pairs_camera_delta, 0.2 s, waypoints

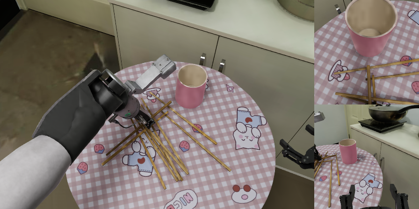R 329 78 749, -46 -59 66, 88 -41 24, 70. L -24 41 906, 31 25 92, 65 65 -40, 7. Camera 823, 0 -53 -85

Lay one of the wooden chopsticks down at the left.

L: position x=+0 y=+0 z=+0 rotation rx=+0.0 ry=+0.0 rz=-0.1 grip=-7
